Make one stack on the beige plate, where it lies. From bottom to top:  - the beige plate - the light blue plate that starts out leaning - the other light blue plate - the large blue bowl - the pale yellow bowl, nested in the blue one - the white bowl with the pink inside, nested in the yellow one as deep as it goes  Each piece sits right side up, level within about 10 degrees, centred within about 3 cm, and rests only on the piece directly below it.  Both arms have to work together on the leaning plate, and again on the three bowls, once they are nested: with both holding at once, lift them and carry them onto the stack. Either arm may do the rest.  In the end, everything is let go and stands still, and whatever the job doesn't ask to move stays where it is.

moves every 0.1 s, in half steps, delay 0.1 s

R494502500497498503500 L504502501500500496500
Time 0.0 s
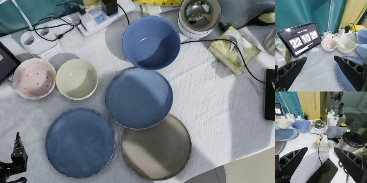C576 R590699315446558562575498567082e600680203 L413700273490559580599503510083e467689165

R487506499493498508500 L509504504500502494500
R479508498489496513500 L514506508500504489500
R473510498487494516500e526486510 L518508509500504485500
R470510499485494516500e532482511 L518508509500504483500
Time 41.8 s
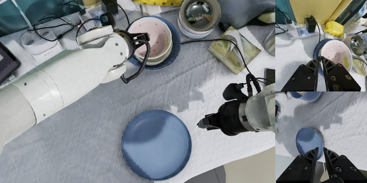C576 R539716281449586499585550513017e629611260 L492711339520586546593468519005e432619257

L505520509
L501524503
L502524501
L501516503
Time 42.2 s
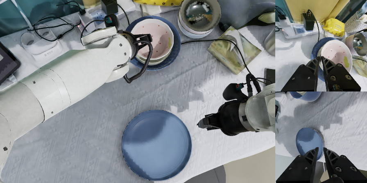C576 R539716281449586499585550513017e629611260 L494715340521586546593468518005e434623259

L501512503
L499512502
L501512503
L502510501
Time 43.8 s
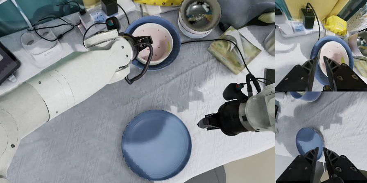C576 R539716281449586499585550513017e629611260 L494719340521586546593468518018e435625259

L478474491492514493500
L471486502485522488500
L470494510490514494500
L474500511491512494500
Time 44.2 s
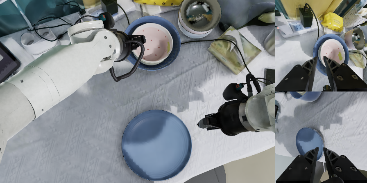C576 R539716281449586499585550513017e629611260 L491715338530588537593464510018e432622257

L481506505490514492500
L476508508492512493500
L483508504493510495500
L485508505494506498500
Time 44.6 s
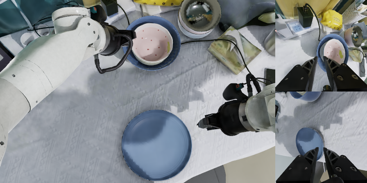C576 R539716281449586499585550513017e629611260 L487715340539588528591459503018e433624258

L490508504496504499500
L488508502496504499500
L489508500496504499500
L488508502496504499500
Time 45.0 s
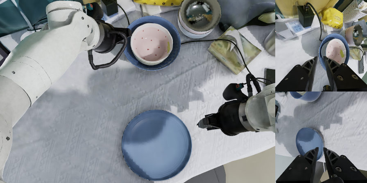C576 R539716281449586499585550513017e629611260 L486715340541588524590457501018e434625259

L493508502
L496506500
L499504497
L499504497
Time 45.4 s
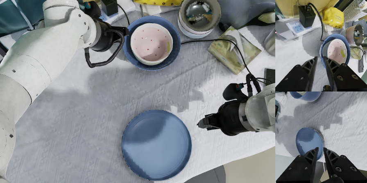C576 R539716281449586499585550513017e629611260 L484716341542588523590457500018e435626259

L499504497
L499504497
L499504497
L499504497
L501504498
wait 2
R503504510e502508501
R511510532499506497500e505522498
R520518564500512496500e508540497
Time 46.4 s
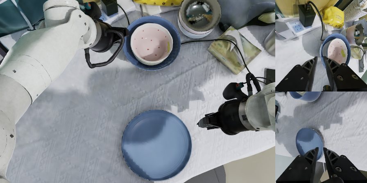C576 R540717282450586499586550512017e629613260 L484716341542588522590457500018e435626259

R523522589498518495500e506558500
R521524605496520494500e503572510
R515522615493518495500e492580520
R505518618492514499500e480582533
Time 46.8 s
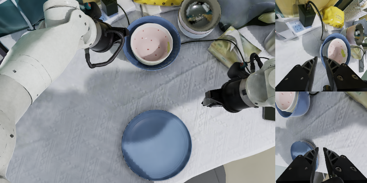C576 R544722299454589501589546500017e629625262 L484716341542588522590457500018e435626259

R492510617492510499500e468578548
R479500612492504499500e455570560
R465486609492498499500e442554570
R460476602494494500500e434536575
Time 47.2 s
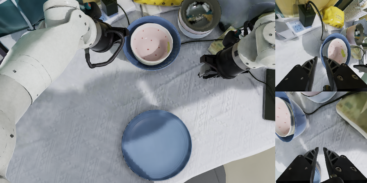C576 R542724320455589496589544493017e622640271 L484716341542588522590457500018e435626259

R457464597498490499500e433518572
R462458586501488496500e436504565
R465456572502490494500e442494554
R474464554503492497500e456490541
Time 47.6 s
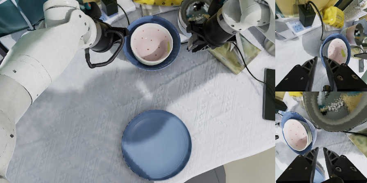C576 R534717337458590490591542499017e610644285 L484716341542588522590457500018e435626259

R485476533e474492522
R497490514e490496509
hold
hold
